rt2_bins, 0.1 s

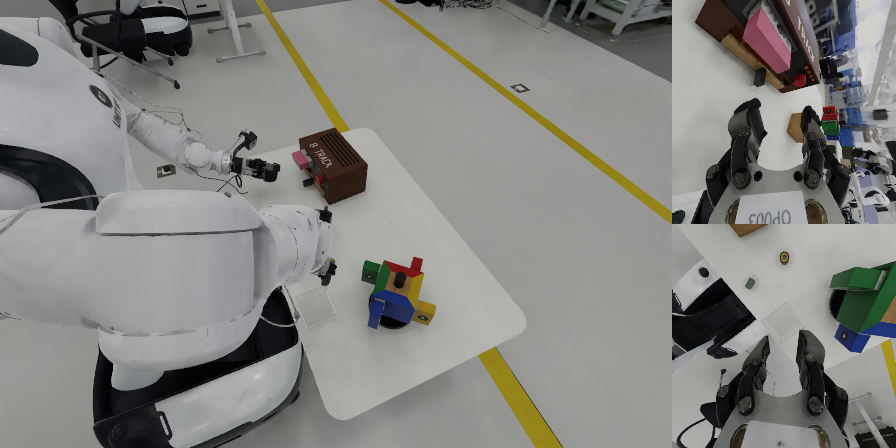R 390 -182 187, 18 25 -95, 82 -57 0, 38. L 413 285 110, 92 -26 -30, 13 -52 84, 50. Camera 281 -559 865, 24 57 -78, 92 -39 0

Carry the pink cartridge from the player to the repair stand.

0 128 128 128 128 128 128 175 137 136 126 109 126 144 146
